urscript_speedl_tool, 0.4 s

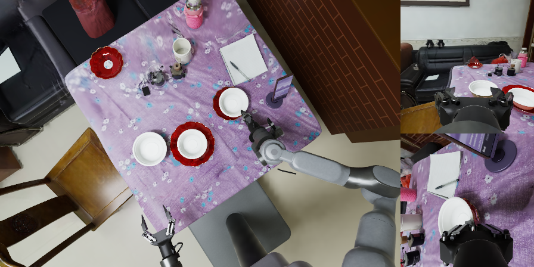R 193 1106 196, -24 74 63, 53 64 -55, 8. L -184 948 -219, -42 26 87, 90 -1 43, 89. Camera 1148, 0 100 9, 100 0 0

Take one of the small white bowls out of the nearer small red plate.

speedl(in_tool([0.015, -0.048, -0.058, 0.00, 0.00, -0.01]), a=5) # right
rq_move(255) # right
speedl(in_tool([0.000, 0.000, 0.000, 0.00, 0.00, 0.00]), a=5) # left
rq_move(0) # left
